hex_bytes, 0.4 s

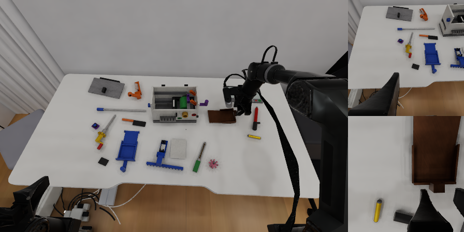R 281 617 435, -3 100 -1, -1 1 100, 38. L -305 344 72, 3 65 76, 100 2 -5, 100. Camera 684, 0 84 54, 100 0 0

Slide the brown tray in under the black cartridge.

7FE7FE89B8008008009E0800800800800800800000
